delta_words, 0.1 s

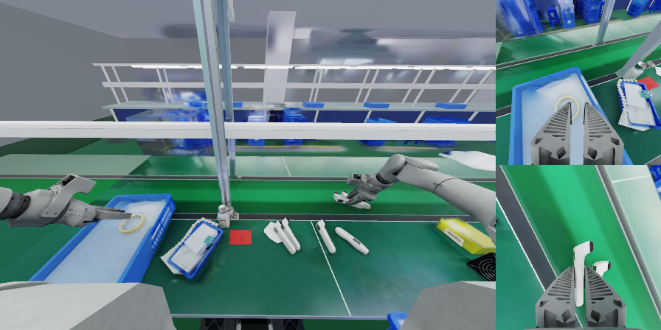R 572 591 551, -3 94 35, 43 -31 85, 23. L -475 448 347, 20 82 54, 94 1 -35, 32. Base. Camera 642, 0 54 84, 100 0 0

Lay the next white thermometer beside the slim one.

R left 9 up 34 near 29 tipaway 1 cw 7 tipleft 2 close 7 L right 0 tipaway 0 open 2 B500500500
